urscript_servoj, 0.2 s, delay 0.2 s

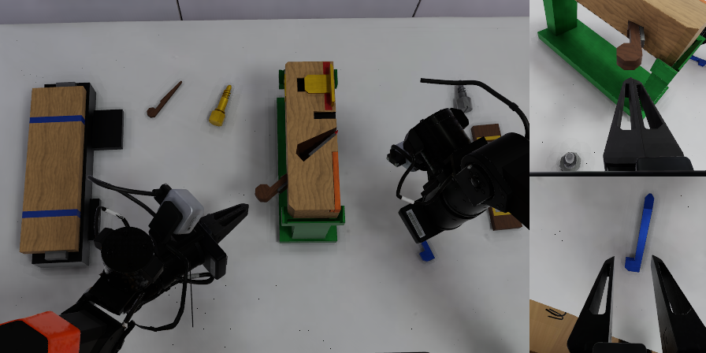R joints 27 108 -84 59 4 1, 271 -175 61, -1 10 -99, 45 -89 -9, 28. L joints -35 90 -16 -63 -20 -6, 277 85 127, 56 -78 -27, -75 -62 22, 0. Camera 75 57 913, 30 0 -95, -2 -100 0
servoj([0.4752, 1.8934, -1.4586, 1.0381, 0.0679, 0.0123]) # right
rq_move(178) # right
servoj([-0.6036, 1.5705, -0.2758, -1.1054, -0.3520, -0.1106]) # left
rq_move(255) # left

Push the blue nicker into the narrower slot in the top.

servoj([0.5045, 1.8973, -1.4617, 1.0726, -0.0148, 0.1189]) # right
